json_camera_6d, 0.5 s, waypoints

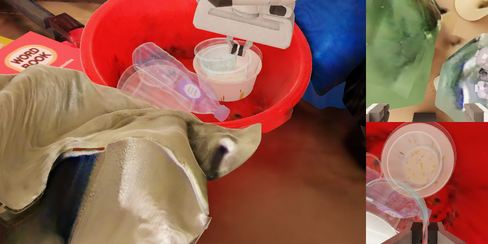R 115 -152 1026, -11 73 67, 96 25 -12, 5. L -399 430 -3, -3 71 71, 51 -60 62, 77. Camera 781, 1 -74 -68
{"right": {"position": [0.115, -0.152, 1.026], "rotation": [0.256, -0.631, 0.733, 0.960, 0.253, -0.118], "gripper": 0.005}, "left": {"position": [-0.399, 0.430, -0.003], "rotation": [-0.861, -0.377, 0.341, 0.508, -0.599, 0.619], "gripper": 0.077}}

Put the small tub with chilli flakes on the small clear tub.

{"right": {"position": [0.131, -0.180, 1.079], "rotation": [0.637, -0.515, 0.573, 0.768, 0.492, -0.411], "gripper": 0.002}, "left": {"position": [-0.399, 0.430, -0.003], "rotation": [-0.861, -0.377, 0.342, 0.508, -0.599, 0.619], "gripper": 0.078}}
